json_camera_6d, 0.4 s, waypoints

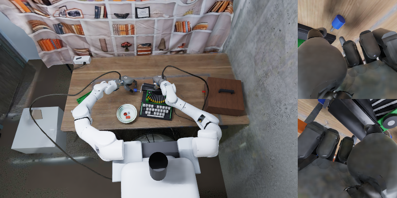R 43 -101 1429, -11 46 88, -12 87 -47, 26, tips -47 -147 233, -47 -183 233, -14 -138 140, 5 -143 133, 20 -150 124. L -123 -86 1486, 24 52 82, 26 -85 46, 36, tips -67 145 222, -66 190 221, -32 150 130, -9 154 129, 2 168 111. Camera 1332, -1 -47 -88
{"right": {"position": [0.043, -0.101, 1.429], "rotation": [0.986, 0.162, 0.042, -0.124, 0.874, -0.470], "gripper": 0.026, "thumb": [-0.047, -0.147, 0.233], "index": [-0.047, -0.183, 0.233], "middle": [-0.014, -0.138, 0.140], "ring": [0.005, -0.143, 0.133], "little": [0.020, -0.150, 0.124]}, "left": {"position": [-0.123, -0.086, 1.486], "rotation": [-0.937, -0.101, 0.335, 0.257, -0.849, 0.462], "gripper": 0.036, "thumb": [-0.067, 0.145, 0.222], "index": [-0.066, 0.190, 0.221], "middle": [-0.032, 0.150, 0.130], "ring": [-0.009, 0.154, 0.129], "little": [0.002, 0.168, 0.111]}}

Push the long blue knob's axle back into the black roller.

{"right": {"position": [0.043, -0.101, 1.429], "rotation": [0.986, 0.162, 0.042, -0.124, 0.874, -0.470], "gripper": 0.020, "thumb": [-0.047, -0.146, 0.233], "index": [-0.047, -0.184, 0.234], "middle": [-0.014, -0.138, 0.140], "ring": [0.005, -0.143, 0.133], "little": [0.020, -0.150, 0.124]}, "left": {"position": [-0.118, -0.100, 1.495], "rotation": [-0.941, -0.043, 0.337, 0.205, -0.863, 0.461], "gripper": 0.039, "thumb": [-0.067, 0.146, 0.221], "index": [-0.066, 0.190, 0.221], "middle": [-0.032, 0.150, 0.130], "ring": [-0.009, 0.154, 0.129], "little": [0.002, 0.168, 0.111]}}
